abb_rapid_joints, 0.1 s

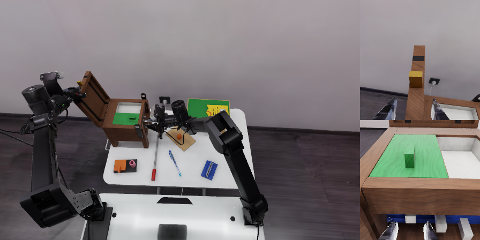R joints 37 135 84 29 -50 -19, 383 145 151, 1 97 -24, 100 -1 1, 25. L joints 26 65 63 -19 28 -2, 374 387 394, 94 -7 -34, 0 -98 20, 34. Camera -185 -49 1007, 57 4 -82, 3 -100 -2
T_ROB_R: MoveAbsJ [37.0,135.1,84.0,29.1,-50.3,-19.1], vmax, fine, tool0;
T_ROB_R: g_MoveTo 25.2;
T_ROB_L: MoveAbsJ [26.1,64.9,63.1,-18.6,28.4,-2.2], vmax, fine, tool0;
T_ROB_L: g_MoveTo 33.7;

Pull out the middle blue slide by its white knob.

T_ROB_R: MoveAbsJ [38.8,137.6,87.2,27.9,-47.8,-17.4], vmax, fine, tool0;
T_ROB_R: g_MoveTo 24.4;
T_ROB_L: g_MoveTo 34.2;
